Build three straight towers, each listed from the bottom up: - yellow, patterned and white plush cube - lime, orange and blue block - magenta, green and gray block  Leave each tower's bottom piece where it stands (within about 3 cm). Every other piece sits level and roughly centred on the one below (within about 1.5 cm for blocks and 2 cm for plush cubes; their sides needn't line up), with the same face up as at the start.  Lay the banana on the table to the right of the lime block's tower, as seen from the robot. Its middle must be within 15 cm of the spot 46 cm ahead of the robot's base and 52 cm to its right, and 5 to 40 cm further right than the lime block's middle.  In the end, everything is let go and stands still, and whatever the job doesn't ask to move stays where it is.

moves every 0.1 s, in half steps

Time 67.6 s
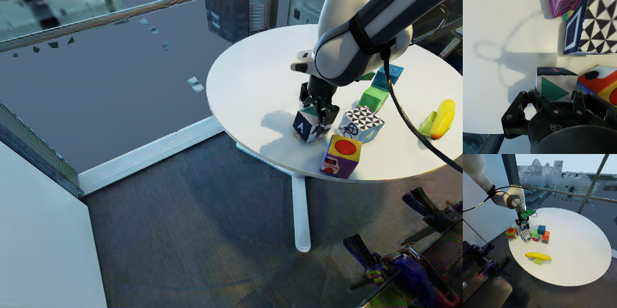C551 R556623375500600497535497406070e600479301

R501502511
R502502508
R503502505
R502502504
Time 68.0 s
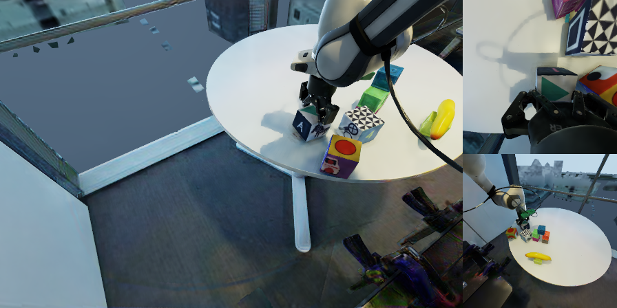C551 R556623376500600499536499407070e600479301

hold
hold
hold
hold
R500500500500500500519
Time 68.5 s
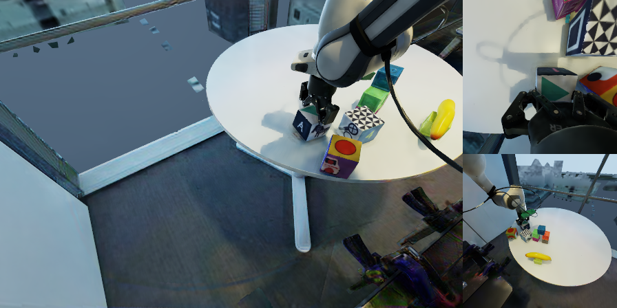C551 R557623376500600499536499407070e600479301

R500500500500500500519
R500498500500500500519
R500498500500500500513
R500488500
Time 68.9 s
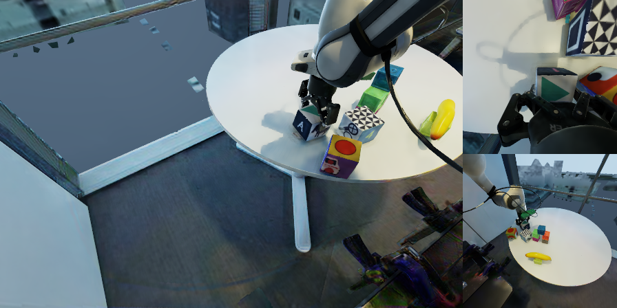C551 R557623376500600499536499407088e600479301

R500480500
R499462498
R500446496
R513424491
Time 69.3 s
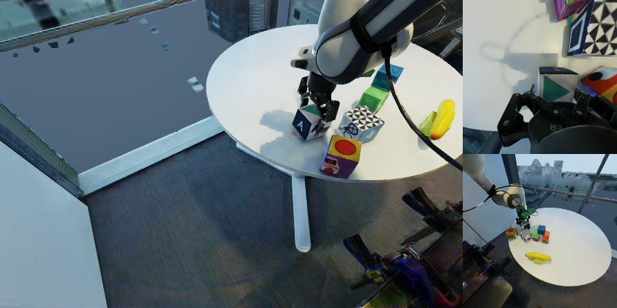C551 R556620378499600501536501407088e601478300

R526406481
R555414471
R580430459
R600458449494498501500
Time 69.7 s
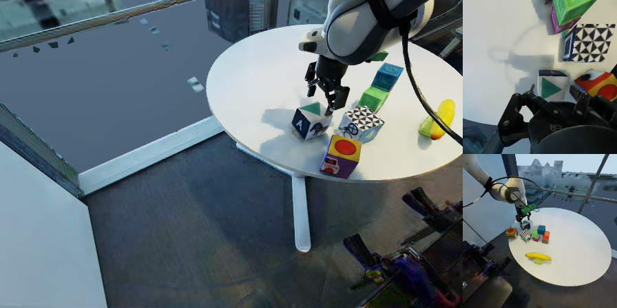C551 R562611379500600502535502406088e604473296

R608478444494498501500
R604492444494498501500
R591496449496498505500
R567494455497496504500
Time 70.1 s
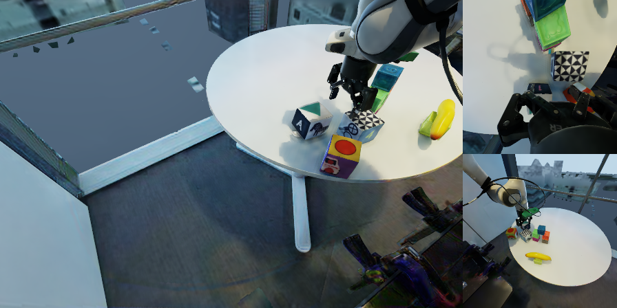C551 R577612375502600500534499406088e610469294

R556490461498496505500
R546488464
R541486467
R536486469
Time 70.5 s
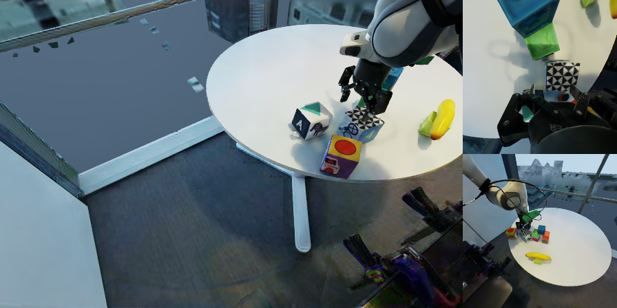C551 R584613373501600500534499406088e613467293

R530486470
R524486473
R521486475
R521486475
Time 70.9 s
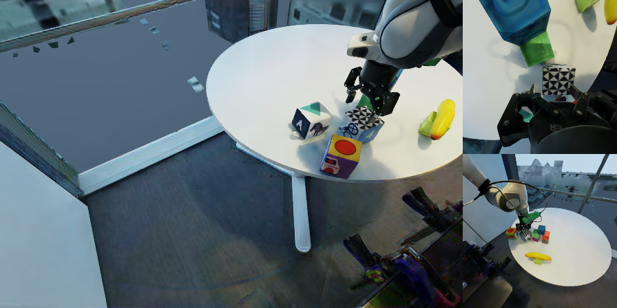C551 R587613372501600500534499406088e614467292

R521488475
R521488475
R515486478
R511484478
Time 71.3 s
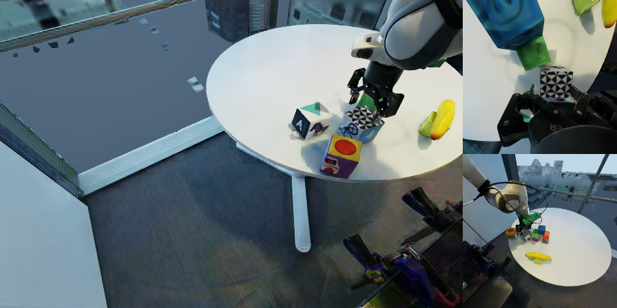C551 R589613371501600499534499406088e615467292

R506484481
R504484482
R504484482
R504484482
R504484482
